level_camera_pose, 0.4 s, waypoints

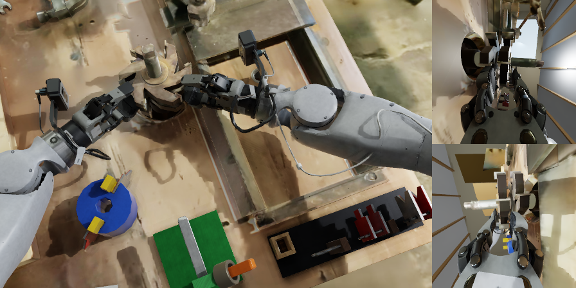R -55 711 360, -93 13 33, 12 99 -5, 30. L -170 710 340, 67 13 73, 9 -99 10, 29. Camera 798, 0 95 32, 100 0 0
R486678340407513533512599495030 L457678335567513573509401510029

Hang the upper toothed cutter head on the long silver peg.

R480679342406510533510599496029 L462678340568511573507401508029
